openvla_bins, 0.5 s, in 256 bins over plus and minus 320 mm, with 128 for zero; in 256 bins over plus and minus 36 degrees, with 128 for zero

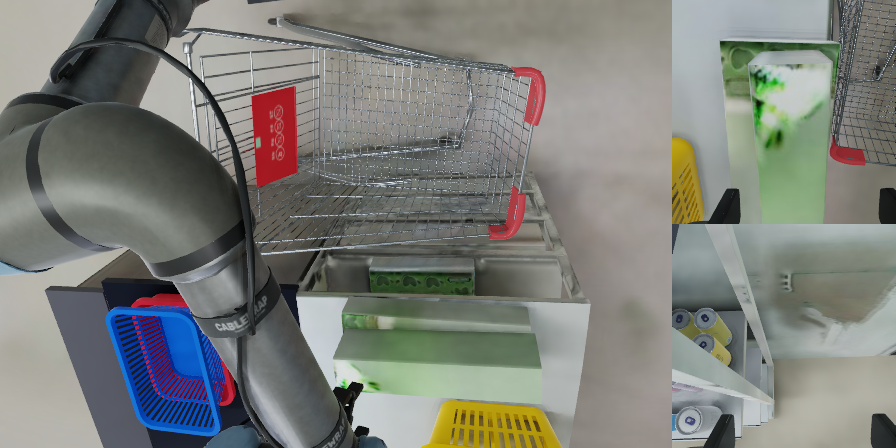R 392 -626 117, 17 -78 60, 97 3 -25, 87. L 43 306 823, 45 -36 82, -13 -93 -34, 88. Camera 872, -23 39 -89

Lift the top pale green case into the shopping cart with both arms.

158 135 119 134 130 153 254 128 128 128 128 128 128 255
